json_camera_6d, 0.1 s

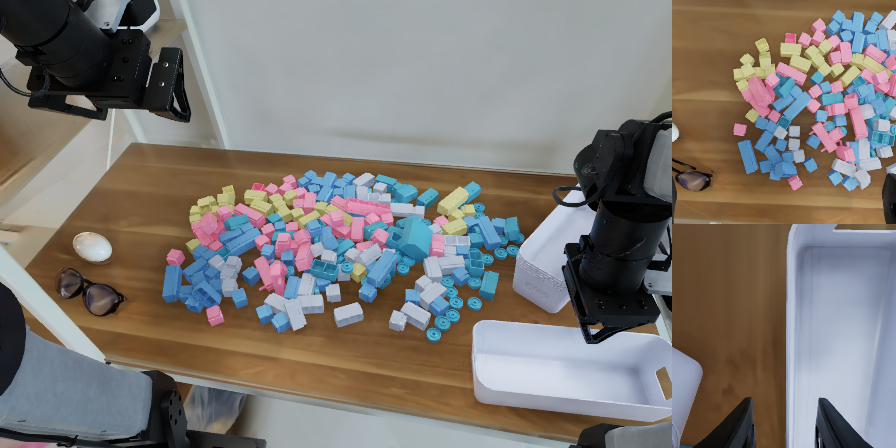R 308 120 519, 17 73 66, -14 68 -72, 32. L -216 -126 471, 12 25 96, 99 7 -14, 98. Camera 559, -6 -68 -73
{"right": {"position": [0.308, 0.120, 0.519], "rotation": [0.976, -0.033, -0.214, -0.135, 0.681, -0.720], "gripper": 0.032}, "left": {"position": [-0.216, -0.126, 0.471], "rotation": [0.099, -0.965, 0.242, 0.988, 0.066, -0.141], "gripper": 0.098}}

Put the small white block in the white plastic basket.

{"right": {"position": [0.273, 0.089, 0.500], "rotation": [0.982, -0.102, -0.161, -0.014, 0.804, -0.595], "gripper": 0.034}, "left": {"position": [-0.216, -0.126, 0.471], "rotation": [0.099, -0.965, 0.242, 0.988, 0.066, -0.141], "gripper": 0.098}}
